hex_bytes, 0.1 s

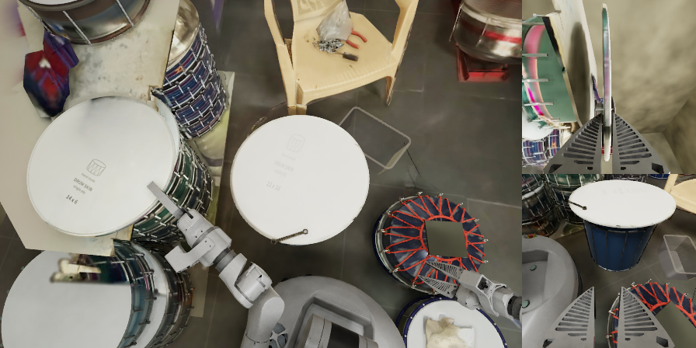R 449 1091 26, -50 79 36, 58 -1 81, 42. L -329 734 219, -72 -8 69, 8 -100 -3, 14. Base. Camera 1204, -8 94 32, 100 8 0

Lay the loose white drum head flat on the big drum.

800800800800800800A465BD7E37AC7A5666877FFF800800800
